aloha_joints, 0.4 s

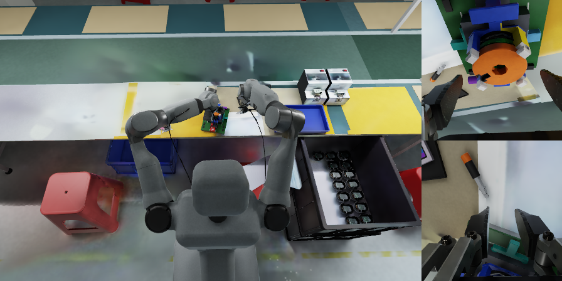R joints -118 -81 46 66 -104 9 45, 669 -176 92, 23 8 -97, -97 -3 -23, 29. L joints 129 76 -90 -78 23 -32 43, 650 -17 129, 46 -15 -87, 28 96 -1, 78. Camera -160 26 1257, 47 -1 -88, -2 -100 0
[2.250, 1.320, -1.568, -1.364, 0.405, -0.567, 0.745, 0.78, -2.063, -1.413, 0.811, 1.158, -1.817, 0.152, 0.778, 0.29]

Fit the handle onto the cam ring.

[2.250, 1.320, -1.569, -1.364, 0.406, -0.567, 0.746, 0.78, -2.221, -1.515, 0.846, 0.887, -2.080, 0.056, 0.986, 0.29]
